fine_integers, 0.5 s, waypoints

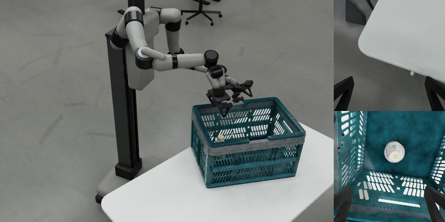R 567 -227 286, 8 9 -99, 73 -69 0, 89. L 589 269 59, 73 11 -67, -3 -98 -19, 89. Base. Camera 970 -1608 1250, -36 74 -56, 90 44 0
56659,-22726,28647,-28316,-12230,-1769,8876,58913,26853,5879,-27276,1618,-11822,8931,0,0,0

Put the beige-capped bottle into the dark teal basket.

55622,-22988,32075,-28417,-12335,-1963,9000,58913,26853,5879,-27276,1618,-11822,8931,0,0,-3
